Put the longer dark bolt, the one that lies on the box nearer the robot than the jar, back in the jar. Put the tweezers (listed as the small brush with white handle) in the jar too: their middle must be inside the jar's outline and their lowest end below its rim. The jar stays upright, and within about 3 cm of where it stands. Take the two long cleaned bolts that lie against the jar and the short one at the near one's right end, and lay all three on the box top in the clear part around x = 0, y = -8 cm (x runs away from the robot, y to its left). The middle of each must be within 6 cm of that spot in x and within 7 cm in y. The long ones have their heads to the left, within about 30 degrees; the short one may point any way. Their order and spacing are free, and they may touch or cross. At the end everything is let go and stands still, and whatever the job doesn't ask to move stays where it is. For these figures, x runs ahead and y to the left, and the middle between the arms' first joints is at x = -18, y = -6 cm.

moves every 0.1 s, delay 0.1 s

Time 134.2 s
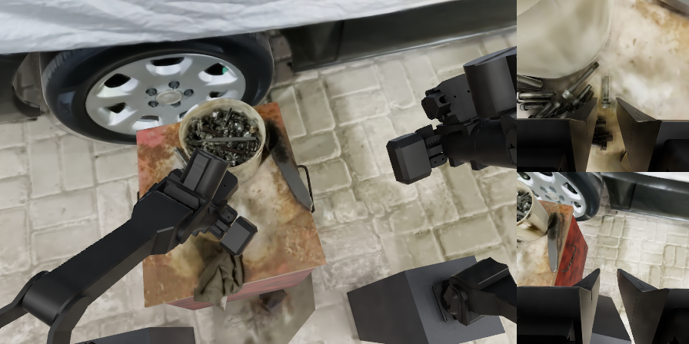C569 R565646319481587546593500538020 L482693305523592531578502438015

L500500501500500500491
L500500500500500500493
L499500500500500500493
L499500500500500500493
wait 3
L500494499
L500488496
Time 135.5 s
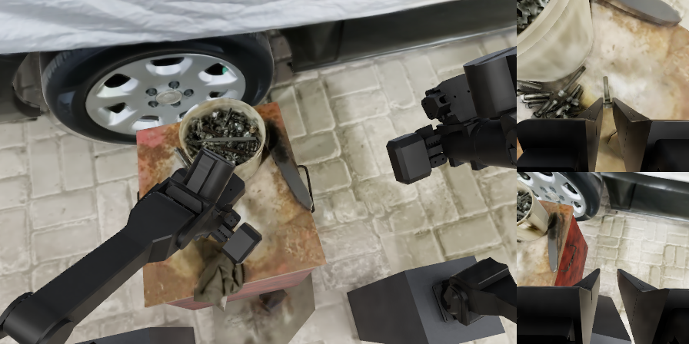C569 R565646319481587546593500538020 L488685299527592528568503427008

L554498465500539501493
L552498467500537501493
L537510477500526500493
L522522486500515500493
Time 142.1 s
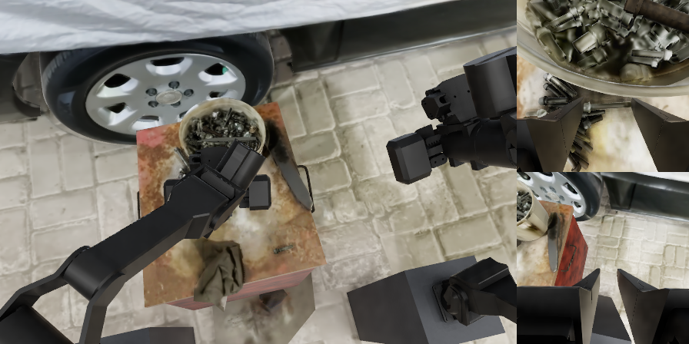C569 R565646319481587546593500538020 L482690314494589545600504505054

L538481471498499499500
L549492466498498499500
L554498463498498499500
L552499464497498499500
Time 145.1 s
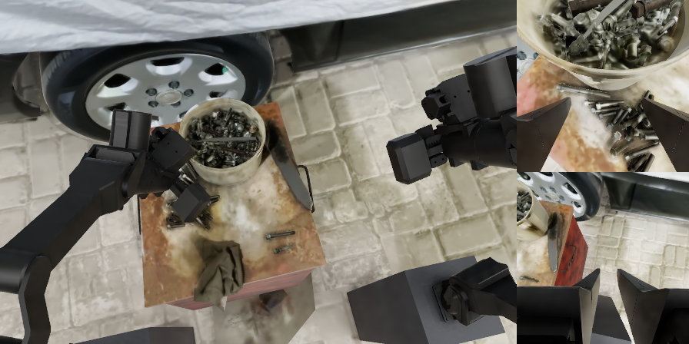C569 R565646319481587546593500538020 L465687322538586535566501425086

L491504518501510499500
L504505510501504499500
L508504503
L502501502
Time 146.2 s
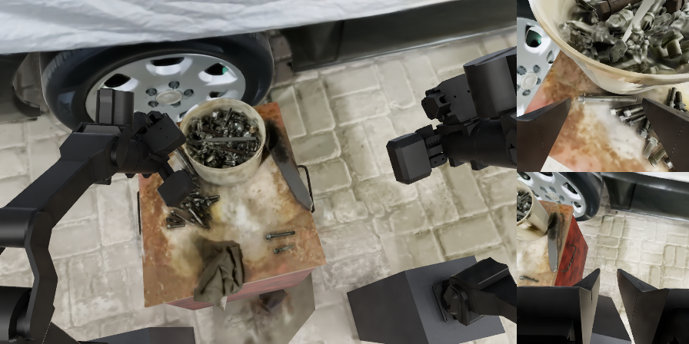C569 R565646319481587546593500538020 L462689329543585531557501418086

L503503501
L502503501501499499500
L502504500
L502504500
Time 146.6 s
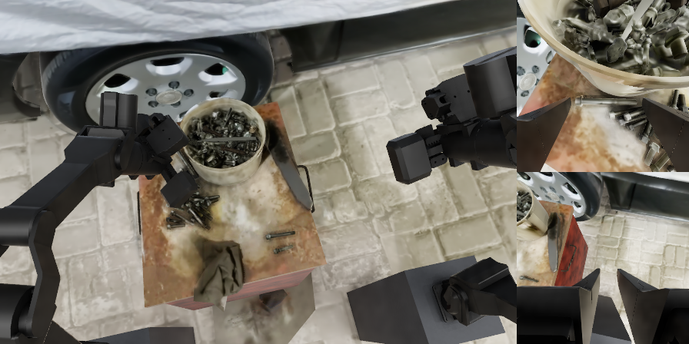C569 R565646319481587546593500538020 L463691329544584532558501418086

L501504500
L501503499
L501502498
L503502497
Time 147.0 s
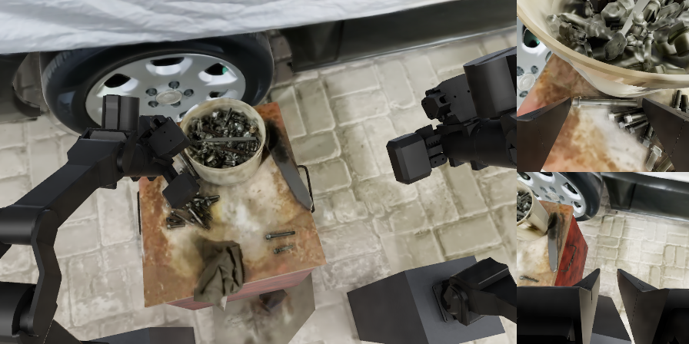C569 R565646319481587546593500538020 L464692329544584532558501418086

L503500498
L503499498
L503500497
L503499498
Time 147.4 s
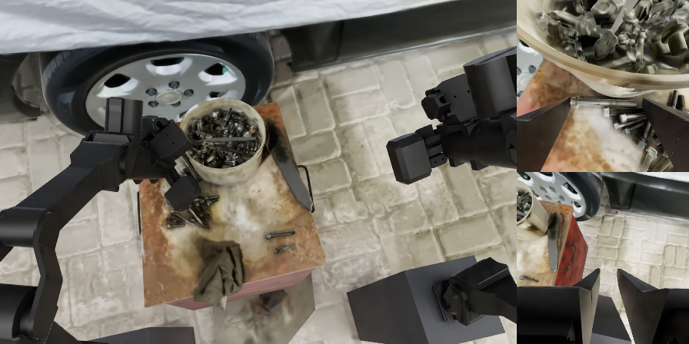C569 R565646319481587546593500538020 L465692328544584532558501418086

L503500497
L503500497
L503500497
L503501498
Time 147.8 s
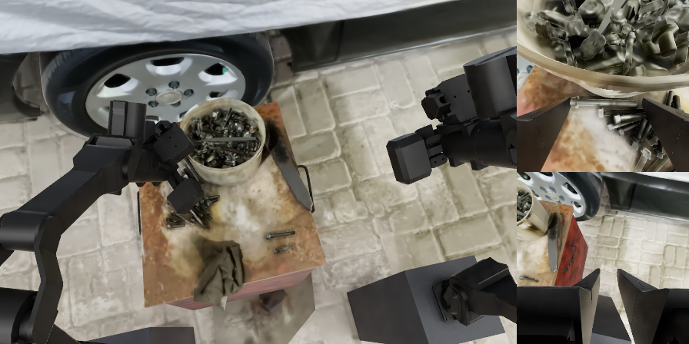C569 R565646319481587546593500538020 L466692327544584532558501418086

L502502499
L502502499
L501502499
L501503499
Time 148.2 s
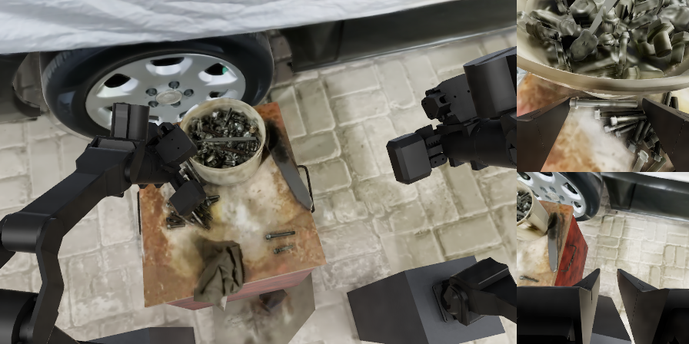C569 R565646319481587546593500538020 L467693326544584532558501418086

L501504499
L501502499
L500500500
L500500500
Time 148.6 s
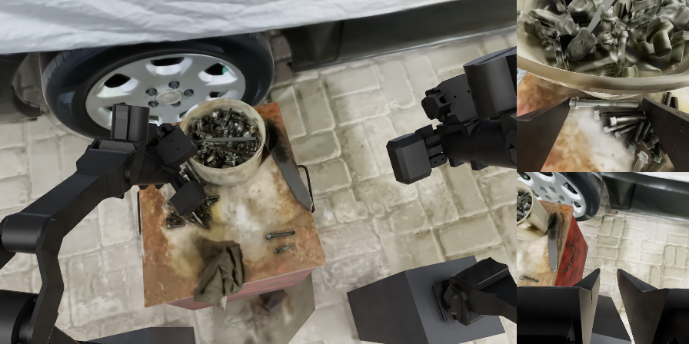C569 R565646319481587546593500538020 L467693326544584533558502418086

hold
hold
hold
L500500500500500500485
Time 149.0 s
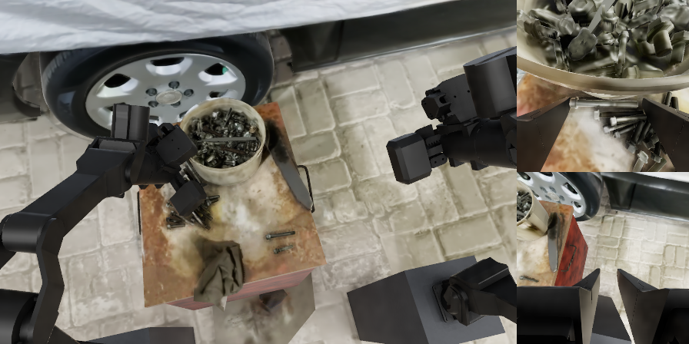C569 R565646319481587546593500538020 L467693326544584533558501418086

L500500500500500500485
L500500500500500500494
L500500500500500500495
L500500500500500500495
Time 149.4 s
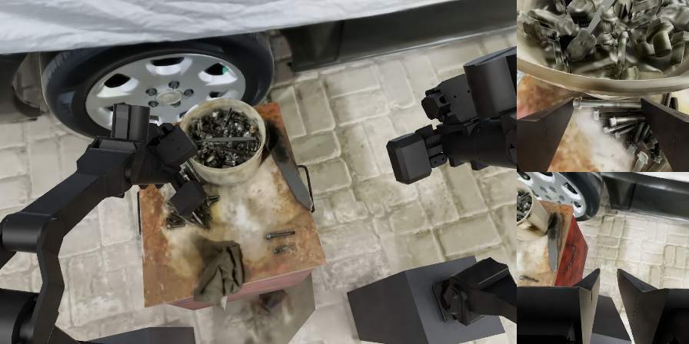C569 R565646319481587546593500538020 L467693326544584533558501418077

L500500500500500500495
L499495499500500500505
L498489499
L497476496500499500500
L498466493
L512474477499490500500
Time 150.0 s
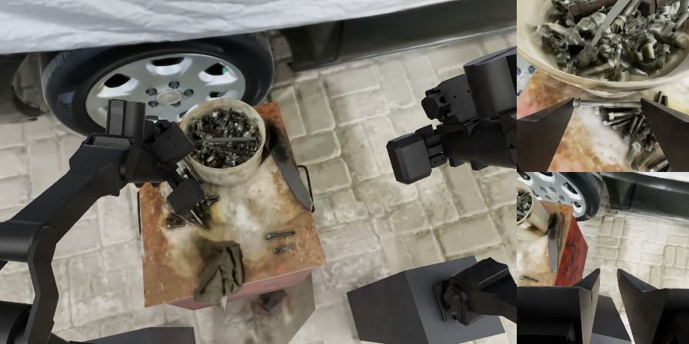C569 R565646319481587546593500538020 L466687325543584532558501419077

L526486462498482499500
L534497453496477499500
L535500454496477499500
L539501457496474499500
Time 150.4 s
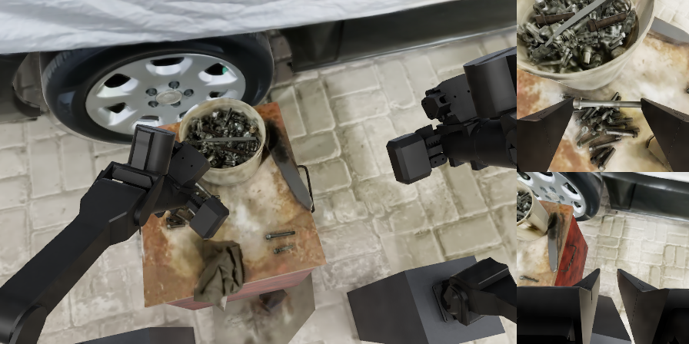C569 R565646319481587546593500538020 L477682308532586539578499438077

L541501460495471499500
L545501474495466500500
L548502486494463500500
L547503502494463500500
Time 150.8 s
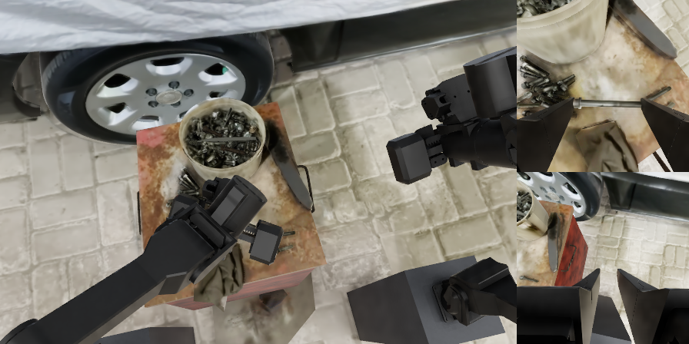C569 R565646319481587546593500538020 L492683297513589544596499472077

L543504511494466500500
L529514511496478500500
L516523507498487500500
L505523503499496501500
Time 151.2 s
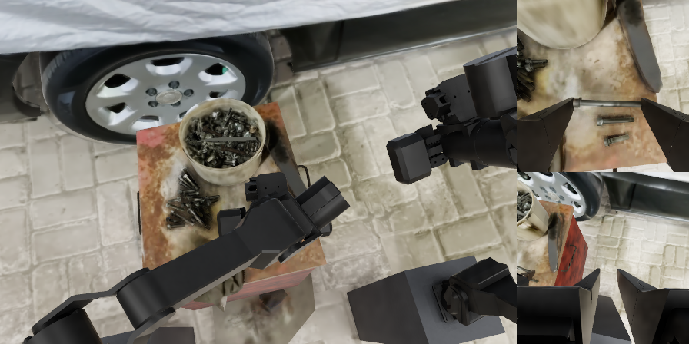C569 R565646319481587546593500538020 L506687299495591540599501511077

L503515501
L500507500
hold
hold
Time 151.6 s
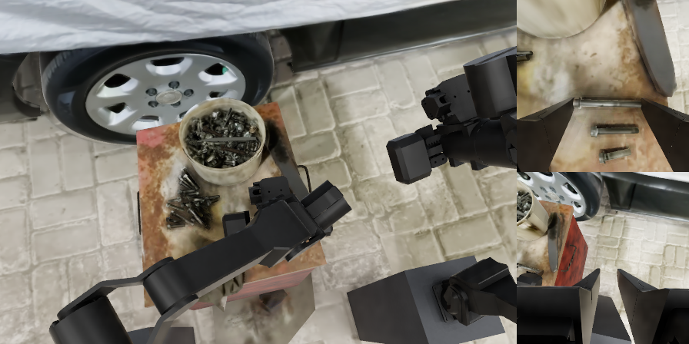C569 R565646319481587546593500538020 L507693299493592540599502514077

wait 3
L501499500500500500514
L500498500500500500511
L500489500500500500508
L500479500
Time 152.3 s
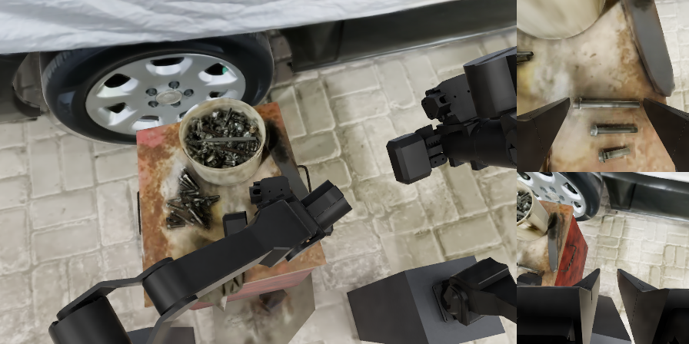C569 R565646319481587546593500538020 L507692299493591540599502514087

L491462499
L483451497
L464454495502501500500
L451463493503502501500
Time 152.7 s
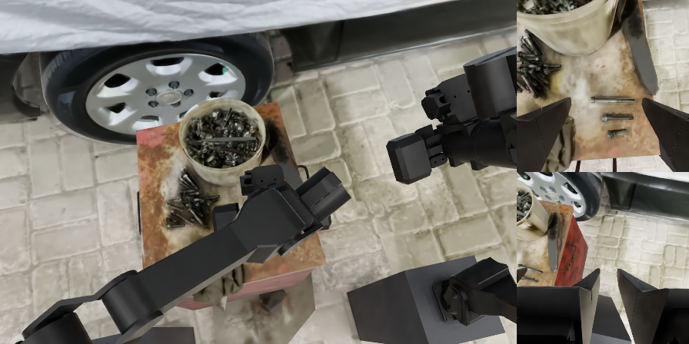C569 R565646319481587546593500538020 L503677299493591540599501513086

L442471492503503501500
L441474492503503501500
L439476492502503501500
L439476492502503501500
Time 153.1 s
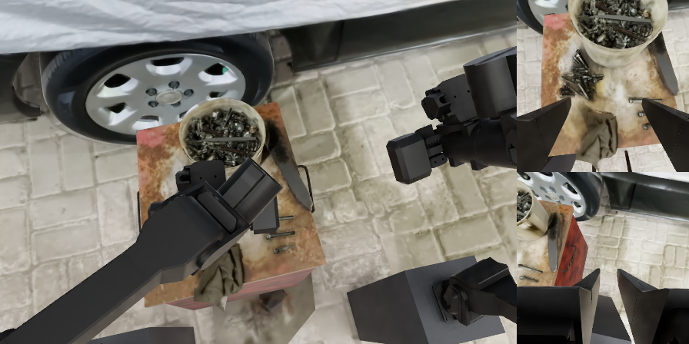C569 R565646319481587546593500538020 L477663296495589545600501509086

L439476492503503501500
L440476492503502501500
L441476492502502501500
L442476492502503501500
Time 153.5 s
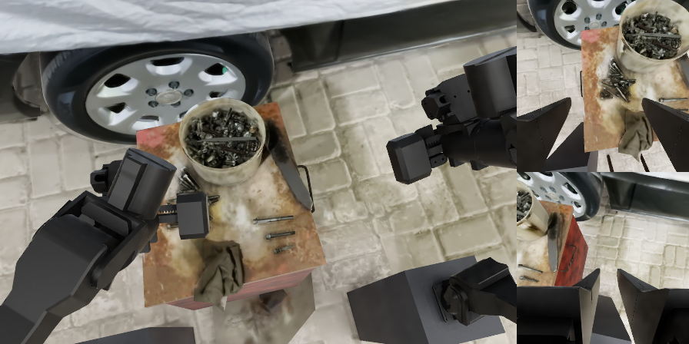C569 R565646319481587546593500538020 L453653293496588548600501507086

L450479493502503501500
L459482494502502501500
L472488496
L480492497501501500500
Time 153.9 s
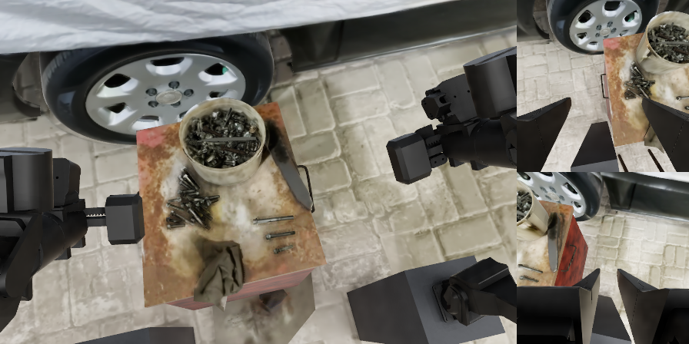C569 R565646319481587546593500538020 L436646291498587550600501503086

L492496498
L498499499
hold
hold
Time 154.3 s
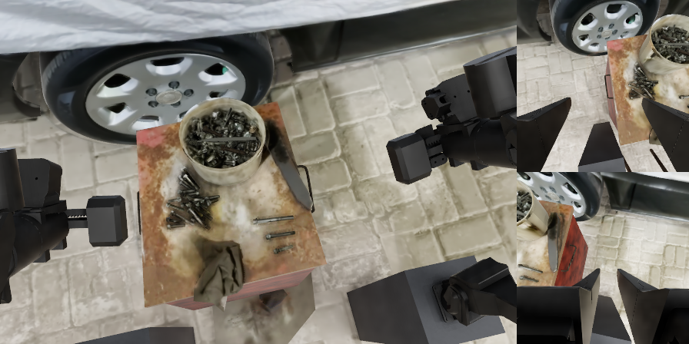C569 R565646319481587546593500538020 L434645291499586550600500502086

hold
hold
hold
hold
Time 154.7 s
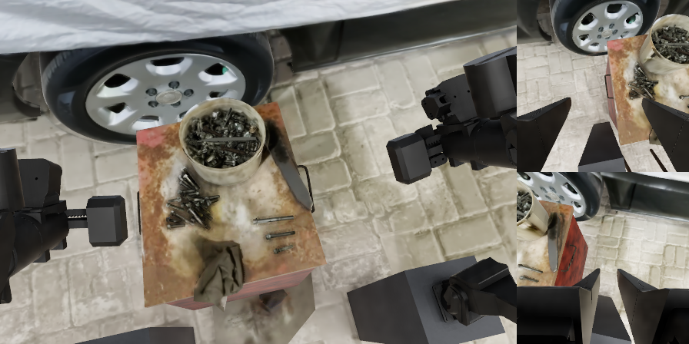C569 R565646319481587546593500538020 L434645291499586550600500502086

hold
hold
hold
hold
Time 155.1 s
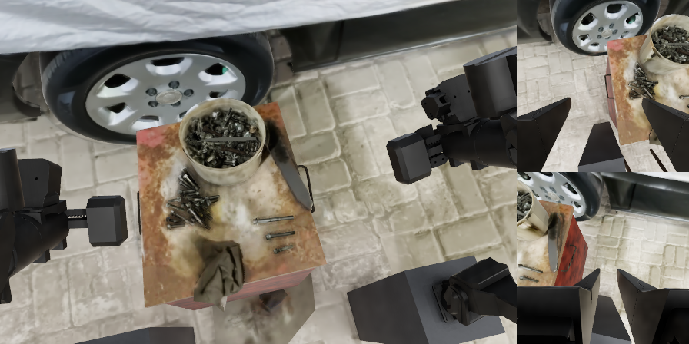C569 R565646319481587546593500538020 L434645291499586550600500502086

hold
hold
hold
hold
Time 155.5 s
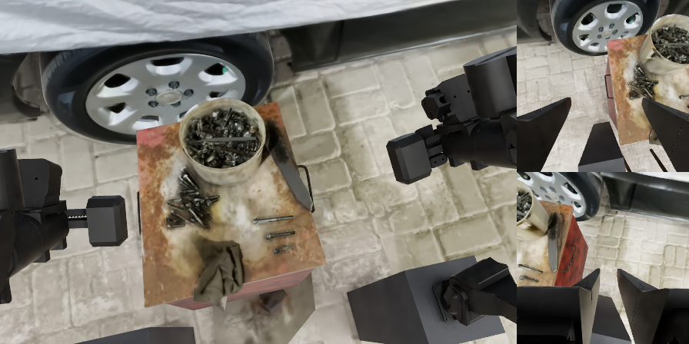C569 R565646319481587546593500538020 L434645291499586550600500502086

done
